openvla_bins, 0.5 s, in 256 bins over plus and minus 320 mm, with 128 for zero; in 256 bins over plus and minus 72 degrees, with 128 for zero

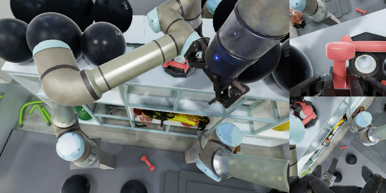R 137 -22 414, -8 39 92, 52 80 -30, 87. L 239 -209 797, 32 46 83, -88 -19 44, 27. Camera 1629, -2 -46 -89

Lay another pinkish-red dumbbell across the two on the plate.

128 128 128 128 128 128 255 128 129 129 128 129 127 0
